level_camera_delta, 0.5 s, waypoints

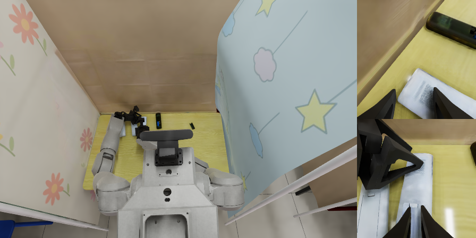R -308 1326 774, -16 60 78, 99 10 13, 11. L -332 1350 875, 69 62 37, 52 -8 -85, 42. Camera 1372, -2 84 54, 100 3 0

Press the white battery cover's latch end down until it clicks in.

R501514506499500502502 L500503497499501500499
